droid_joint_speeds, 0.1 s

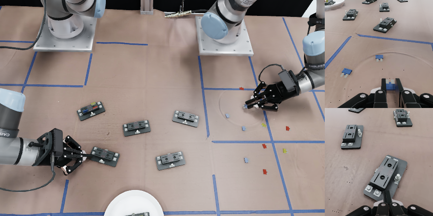R joints 78 -51 95 -110 -48 -123, 616 -187 20, -15 72 -68, 98 20 0, 0. L joints -37 -111 -128 -79 50 150, 405 411 30, 17 -84 -52, -98 -20 0, 16. Camera 871 14 798, -50 6 -86, 2 100 6

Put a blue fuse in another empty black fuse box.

[0.00, 0.00, 0.00, 0.00, 0.00, 0.00, 1.00, -0.10, 0.19, -0.02, 0.07, 0.09, -0.13, 1.00]
